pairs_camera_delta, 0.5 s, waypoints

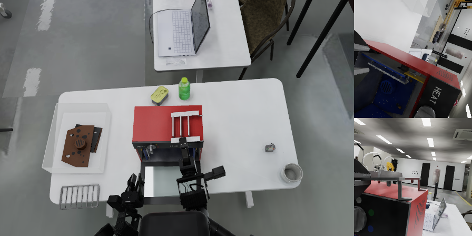R 24 91 1092, -17 -87 47, 16 45 88, 4. L -167 250 1207, 12 -77 62, 91 -17 -39, 25. Camera 1329, -2 -45 -89

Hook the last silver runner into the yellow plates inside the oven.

R: position x=+9 y=+16 z=-26 rotation rx=-0.1 ry=+0.2 rz=-0.1 grip=-4 | L: position x=-55 y=+43 z=-9 rotation rx=-2.8 ry=+11.2 rz=-5.6 grip=+1
